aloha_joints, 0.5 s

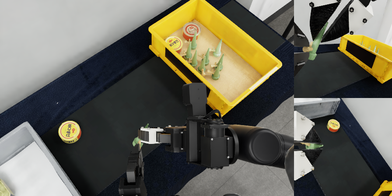R joints -4 -13 41 -121 -77 14 -79, 445 17 215, 60 12 -79, -39 -82 -42, 13. L joints -4 46 -46 -99 -46 -3 1, 417 61 194, 67 -65 -36, -41 8 -91, 12. Camera 172 233 1117, 35 -29 -89, -64 -77 0
[-0.071, 0.803, -0.810, -1.734, -0.809, -0.058, 0.016, 0.14, -0.072, -0.230, 0.722, -2.118, -1.349, 0.237, -1.380, 0.16]

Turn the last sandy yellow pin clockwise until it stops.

[-0.072, 0.803, -0.810, -1.734, -0.809, -0.057, 0.016, 0.30, -0.084, -0.246, 0.739, -2.119, -1.365, 0.214, -1.379, 0.00]
